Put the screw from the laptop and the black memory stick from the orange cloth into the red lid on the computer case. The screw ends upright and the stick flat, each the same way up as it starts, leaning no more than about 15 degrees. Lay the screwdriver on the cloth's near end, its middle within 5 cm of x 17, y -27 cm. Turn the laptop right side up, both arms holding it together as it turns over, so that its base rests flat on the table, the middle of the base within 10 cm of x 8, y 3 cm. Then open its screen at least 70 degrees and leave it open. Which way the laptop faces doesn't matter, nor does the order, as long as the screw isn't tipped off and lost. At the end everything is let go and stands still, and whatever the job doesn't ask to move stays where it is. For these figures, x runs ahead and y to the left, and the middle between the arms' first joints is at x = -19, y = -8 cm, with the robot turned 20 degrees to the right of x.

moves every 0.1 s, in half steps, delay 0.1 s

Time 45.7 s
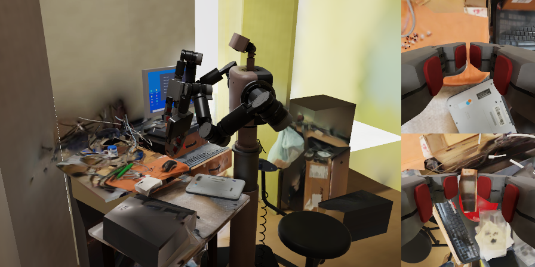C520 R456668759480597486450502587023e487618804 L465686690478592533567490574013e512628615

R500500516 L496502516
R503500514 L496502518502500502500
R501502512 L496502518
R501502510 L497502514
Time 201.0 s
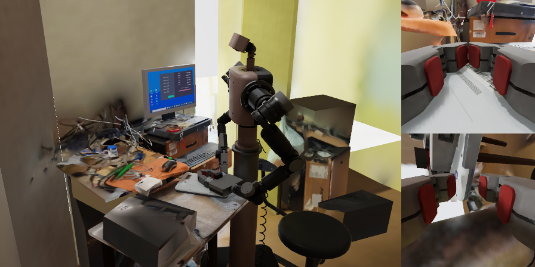C520 R535721692500546411500589546045e575663828 L501715690435506576576499565010e606663611

hold
hold
hold
hold
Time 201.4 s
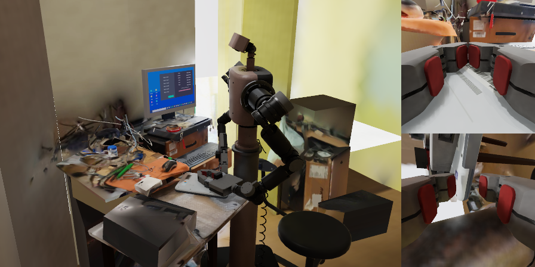C520 R535721692500546411500589546045e575663828 L501715690435506576576499565010e606663611

L500496500
L500494500
L500490500
L500488500
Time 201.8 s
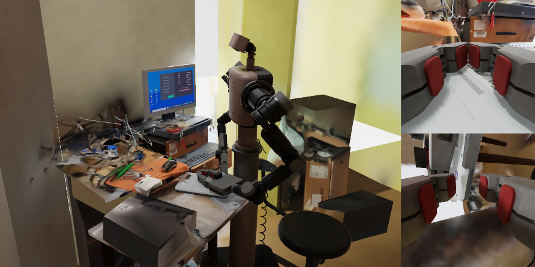C520 R535721692500546411500589546047e575663828 L501715689435506576576499565010e606663611

L500494500
hold
hold
hold
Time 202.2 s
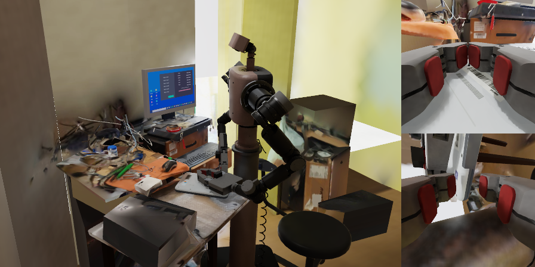C520 R535721692500546411500589546046e575663828 L501713689435506576576499565010e607662611

hold
hold
hold
hold
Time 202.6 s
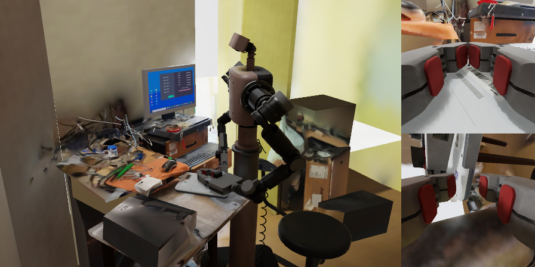C520 R535721692500546411500589546047e575663828 L501713689435506576576499565010e607662611

hold
hold
hold
hold
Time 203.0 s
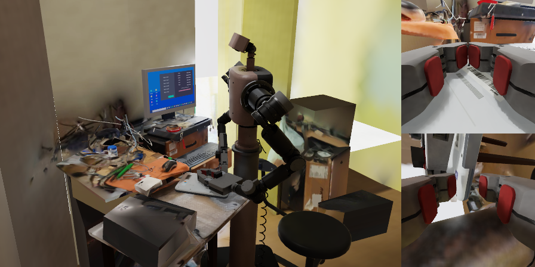C520 R535721692500546411500589546046e575663828 L501713689435506576576499565010e607662611

hold
hold
hold
hold
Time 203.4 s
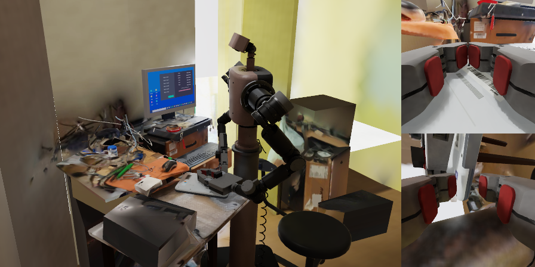C520 R535721692500546411500589546046e575663828 L501713689435506576576499565010e607662611

hold
hold
hold
hold
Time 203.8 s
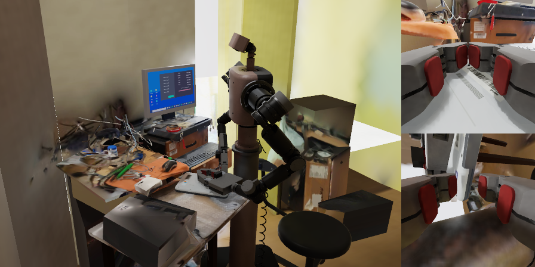C520 R535721692500546411500589546045e575663828 L501713689435506576576499565010e607662611

hold
hold
hold
hold
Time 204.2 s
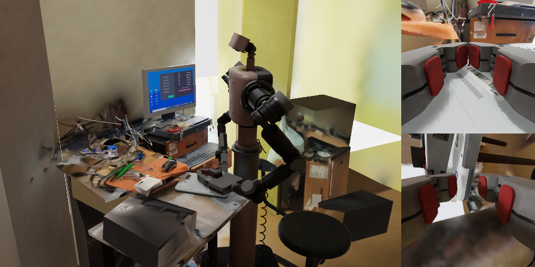C520 R535721692500546411500589546045e575663828 L501713689435506576576499565010e607662611

hold
hold
hold
hold
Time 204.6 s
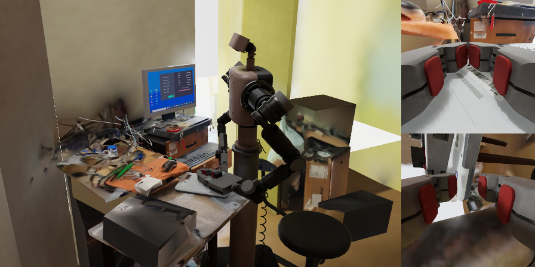C520 R535721692500546411500589546044e575663828 L501713689435506576576499565010e607662611

hold
hold
hold
hold
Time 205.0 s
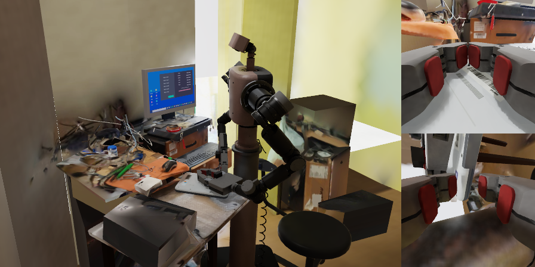C520 R535721692500546411500589546044e575663828 L501713689435506576576499565010e607662611

hold
hold
hold
hold
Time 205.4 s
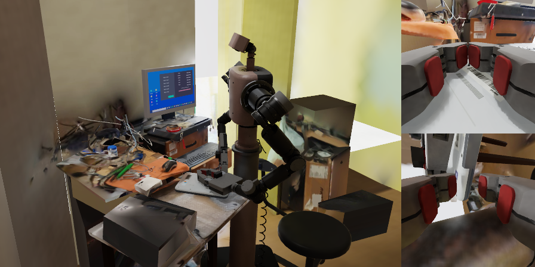C520 R535721692500546411500589546044e575663828 L501713689435506576576499565010e607662611

hold
hold
hold
hold
